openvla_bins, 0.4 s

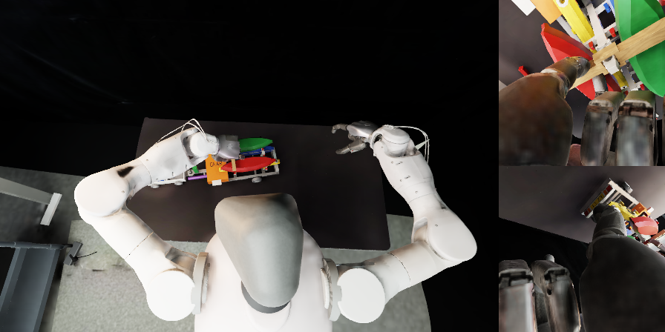R 359 -96 1028, -37 36 86, 5 93 -36, 76, tips -53 -55 196, -51 -146 200, -20 -80 98, 0 -81 92, 18 -88 81. L -66 -30 1025, 0 17 99, 95 -29 5, 11, tips -38 86 187, -37 110 193, -16 79 100, 3 80 94, 21 85 83. Camera 1156, 0 -34 -94

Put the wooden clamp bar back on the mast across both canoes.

128 128 128 128 128 128 214 128 128 128 128 128 128 128 128 128 128 128 128 128 128 128 128 129 132 128 128 128 0 128 128 128 128 128 128 128 128 128 128 128 128 128 128 128
